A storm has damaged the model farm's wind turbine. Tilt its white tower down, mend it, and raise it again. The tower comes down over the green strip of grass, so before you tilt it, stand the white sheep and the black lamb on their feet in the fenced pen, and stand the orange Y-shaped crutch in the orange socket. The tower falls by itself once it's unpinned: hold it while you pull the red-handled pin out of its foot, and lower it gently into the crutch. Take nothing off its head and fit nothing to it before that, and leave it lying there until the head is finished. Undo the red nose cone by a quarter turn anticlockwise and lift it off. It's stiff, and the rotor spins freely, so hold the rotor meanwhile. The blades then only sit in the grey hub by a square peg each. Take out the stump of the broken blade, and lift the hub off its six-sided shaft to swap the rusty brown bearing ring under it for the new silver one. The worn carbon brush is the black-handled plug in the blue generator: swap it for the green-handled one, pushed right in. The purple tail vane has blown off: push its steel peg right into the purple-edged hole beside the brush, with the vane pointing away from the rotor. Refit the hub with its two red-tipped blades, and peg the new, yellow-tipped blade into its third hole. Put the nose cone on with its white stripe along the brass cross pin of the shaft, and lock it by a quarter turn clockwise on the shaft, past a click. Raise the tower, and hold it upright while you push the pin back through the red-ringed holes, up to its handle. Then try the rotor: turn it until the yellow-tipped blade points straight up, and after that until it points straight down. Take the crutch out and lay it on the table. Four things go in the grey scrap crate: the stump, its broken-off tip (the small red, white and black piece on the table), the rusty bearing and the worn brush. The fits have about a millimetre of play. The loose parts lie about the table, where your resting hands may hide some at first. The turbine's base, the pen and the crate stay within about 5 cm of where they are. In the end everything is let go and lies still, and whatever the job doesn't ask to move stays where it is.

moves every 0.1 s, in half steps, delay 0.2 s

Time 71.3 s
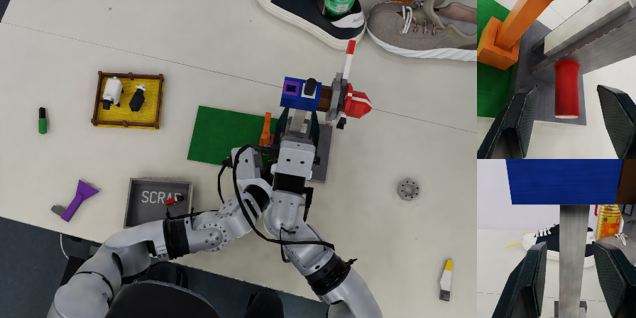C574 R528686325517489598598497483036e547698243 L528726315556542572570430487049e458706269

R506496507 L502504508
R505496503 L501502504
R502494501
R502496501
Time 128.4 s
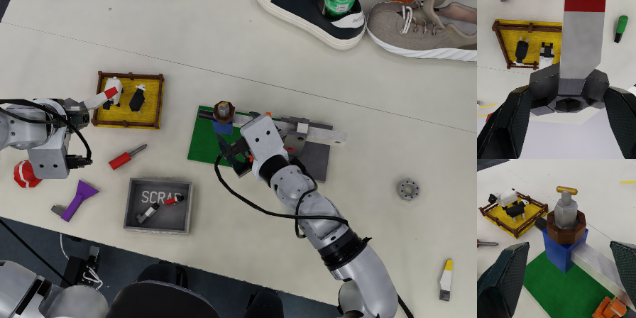C574 R500702323446534577582500557065e550687250 L433695323499591541400499500056e416648266

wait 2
R484506519504500501500
R471512537507502502500
R471516547507504502500
R482516546
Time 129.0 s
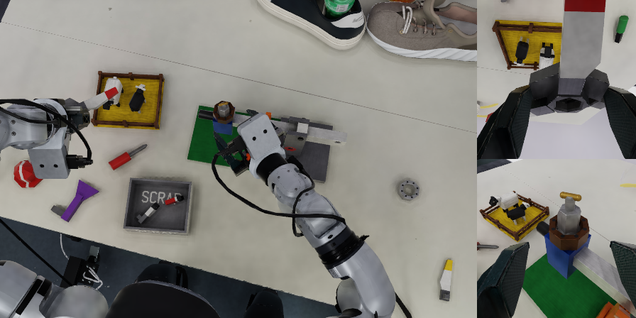C574 R498702324446532578582499557065e549688251 L433695323499591541400499500056e416648266

R493512529
R501508512
R505504503
hold
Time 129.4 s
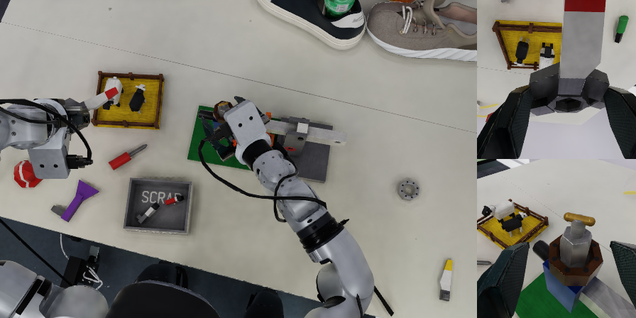C574 R494704331447530579583499556065e543689256 L433695323499591541400499500056e416648266

R502502501499500498460
R500502500500500500460
R500500500500500500474
R500500500500500500490
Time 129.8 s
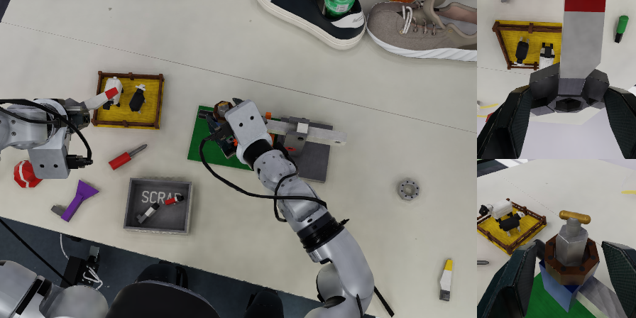C574 R494704331447530579583498556044e543689256 L433695323499591541400499500056e416648266

R500500500500500500490
R500500500500500500490
R500488500
R500476500
R498456501
R498440501
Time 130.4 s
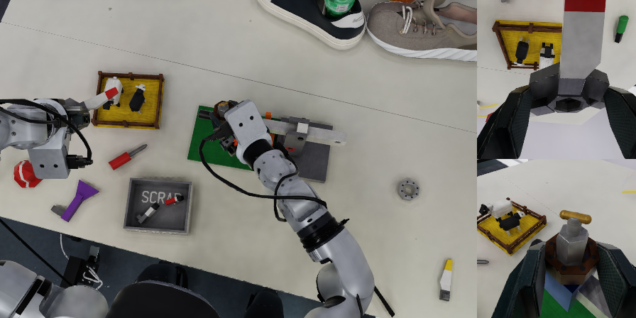C574 R494704331447530579583498556036e543689256 L433695323499591541400499500056e416648266

R498434501
R498436499
R498458499
R499480496
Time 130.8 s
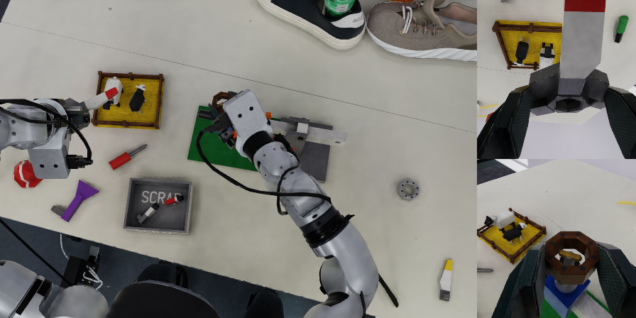C574 R494694331447530579583497556036e543685258 L433695323499591541400499500056e416648266

R499494498
R498494499
R498494499
R498494499
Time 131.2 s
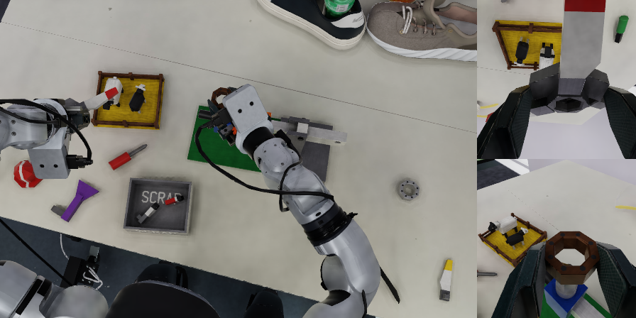C574 R494691331447531579583497556036e543682259 L433695323499591541400499500056e416648266

R498496499
hold
hold
hold
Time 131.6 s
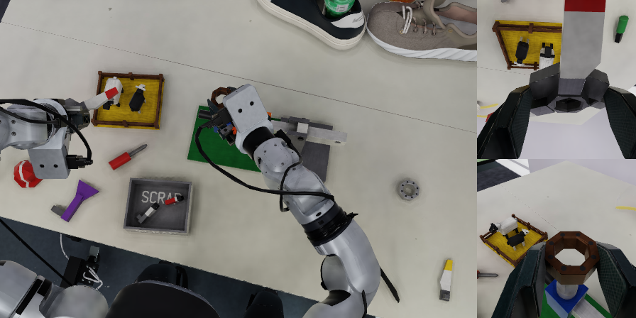C574 R494691331447530579583498556036e543682259 L433695323499591541400499500056e416648266

R489482491488502509490
R478466481478506518490
R459478463470508520490
R448502452468508521490
R453512455473506516490
R457524456476506513490
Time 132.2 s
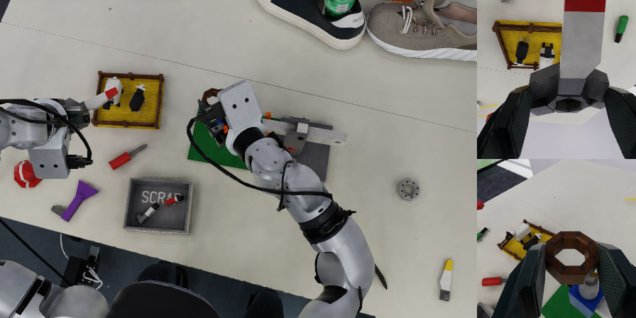C574 R489687327447534578585513552036e541682261 L433695323499591541400499500056e416648266

R454534454475506509490
R447544450475506509490
R464530466483504507490
R466536466485504504490e465540493
